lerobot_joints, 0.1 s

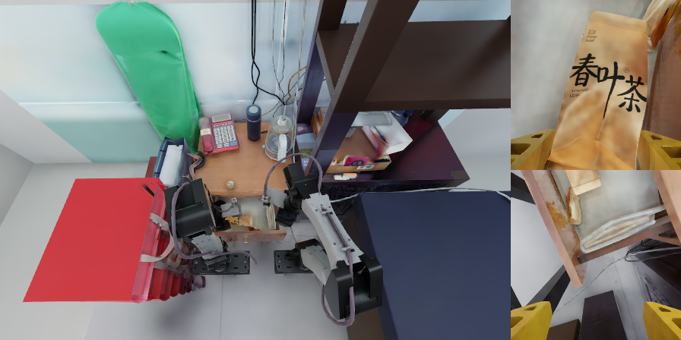R joints 13 61 43 -66 -11 -56, 161 -79 460, 7 22 -97, 94 -34 -1, 60. L joints 18 97 26 -23 25 98, 186 140 304, 7 -42 -91, -98 -19 1, 51. Camera -95 24 1236, 48 0 -88, -1 -100 0
{"right_j1.pos": 13.1, "right_j2.pos": 60.6, "right_j3.pos": 43.4, "right_j4.pos": -65.6, "right_j5.pos": -11.3, "right_j6.pos": -56.2, "right_grip.pos": 64, "left_j1.pos": 18.4, "left_j2.pos": 97.1, "left_j3.pos": 25.8, "left_j4.pos": -22.8, "left_j5.pos": 25.4, "left_j6.pos": 98.2, "left_grip.pos": 55}

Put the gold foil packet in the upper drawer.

{"right_j1.pos": 13.1, "right_j2.pos": 60.6, "right_j3.pos": 43.4, "right_j4.pos": -65.6, "right_j5.pos": -11.3, "right_j6.pos": -56.2, "right_grip.pos": 64, "left_j1.pos": 17.0, "left_j2.pos": 103.9, "left_j3.pos": 24.4, "left_j4.pos": -15.0, "left_j5.pos": 26.8, "left_j6.pos": 97.2, "left_grip.pos": 48}
